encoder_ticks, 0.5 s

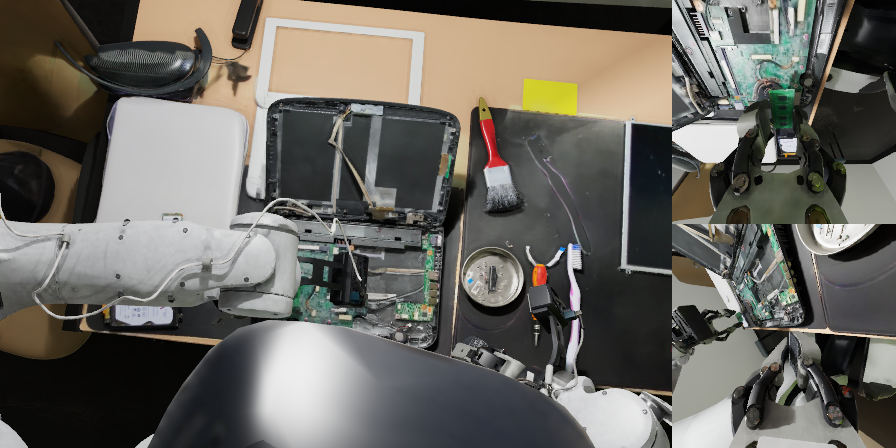R joints -45 -10 1 -121 38 6 13, 241 -147 78, 24 71 -67, -21 -63 -74, 0. L joints 38 -52 -11 -116 40 -5 -88, 253 115 75, -1 0 -100, -98 -19 1, 28. Camera 177 9 1024, 20 5 -98, 26 -97 0
1530,1935,2062,666,2483,2112,2194,0,2477,1453,1923,724,2504,1994,1051,28

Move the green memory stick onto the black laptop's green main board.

1530,1935,2062,666,2483,2112,2194,0,2393,1329,2040,804,2484,2089,1088,0
